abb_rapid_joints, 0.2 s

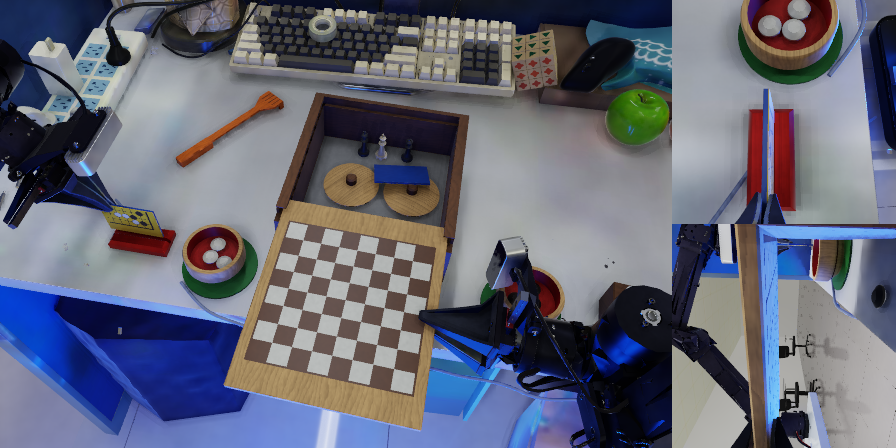R joints 8 126 40 88 -76 88, 332 -87 90, 11 99 0, 3 0 -100, 6. L joints 11 137 121 -84 35 109, 441 297 77, -4 -60 -80, -100 6 0, 2. Camera 75 -28 605, 57 8 -82, 13 -99 0
T_ROB_R: MoveAbsJ [7.9,125.8,39.6,87.8,-76.5,88.0], vmax, fine, tool0;
T_ROB_R: g_MoveTo 6.0;
T_ROB_L: MoveAbsJ [10.8,136.5,121.5,-84.4,34.5,108.6], vmax, fine, tool0;
T_ROB_L: g_MoveTo 2.5;

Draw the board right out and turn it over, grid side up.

T_ROB_R: MoveAbsJ [8.3,124.1,36.4,89.3,-77.0,88.9], vmax, fine, tool0;
T_ROB_R: g_MoveTo 0.0;
T_ROB_L: g_MoveTo 0.0;
